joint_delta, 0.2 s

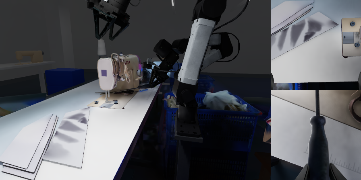R joints 30 30 22 -48 10 4, 169 -97 79, 57 12 -81, 36 -93 11, 23. L joints 13 78 99 -84 6 12, 276 204 306, 46 0 -89, -1 -100 -1, 98. Camera 45 723 265, 24 -94 -25, -97 -25 0

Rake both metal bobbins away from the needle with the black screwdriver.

R665522518433627773477
